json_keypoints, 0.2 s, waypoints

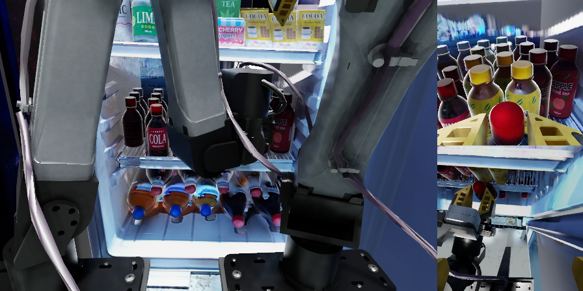R 187 -188 303, 47 3 -88, 2 -100 -2, 93. L 287 -114 133, 98 -18 -1, -18 -98 -5, 27. Camera -247 -2 280, 92 -11 -38, -10 -99 5
{"right": {"points": [130.6, -191.1, 409.1, 186.5, -131.4, 304.6, 188.4, -244.4, 302.2]}, "left": {"points": [168.7, -92.0, 134.8, 282.4, -136.9, 132.0, 290.9, -91.0, 134.3]}}

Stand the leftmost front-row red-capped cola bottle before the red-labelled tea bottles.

{"right": {"points": [130.6, -191.1, 409.1, 186.5, -131.4, 304.7, 188.4, -244.4, 302.3]}, "left": {"points": [169.3, -126.0, 139.8, 281.2, -171.9, 143.2, 289.0, -143.1, 143.8]}}
